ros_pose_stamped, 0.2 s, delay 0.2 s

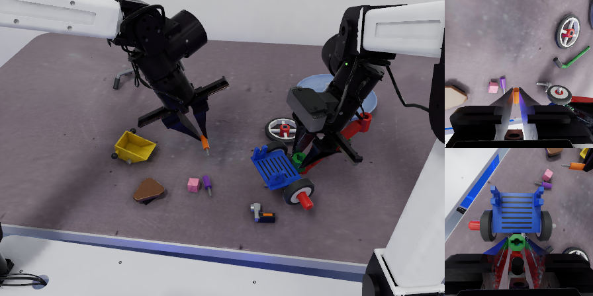R 245 -171 101, -13 38 -92, 84 53 10, 24. L 278 11 104, 8 -38 -92, 31 -87 38, 9. Camera -250 -122 550, 74 13 -66, 17 -99 -1
right_pose: {position: {x: 0.2450, y: -0.1714, z: 0.1007}, orientation: {x: -0.466, y: -0.860, z: -0.140, w: 0.151}}
right_gripper: {position: 0.0238}
left_pose: {position: {x: 0.2781, y: 0.0112, z: 0.1044}, orientation: {x: 0.967, y: 0.162, z: 0.007, w: 0.198}}
left_gripper: {position: 0.0091}

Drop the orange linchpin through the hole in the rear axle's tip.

right_pose: {position: {x: 0.2450, y: -0.1715, z: 0.1007}, orientation: {x: -0.466, y: -0.860, z: -0.140, w: 0.151}}
right_gripper: {position: 0.0103}
left_pose: {position: {x: 0.2804, y: -0.0114, z: 0.1244}, orientation: {x: 0.962, y: 0.013, z: 0.073, w: 0.262}}
left_gripper: {position: 0.0000}
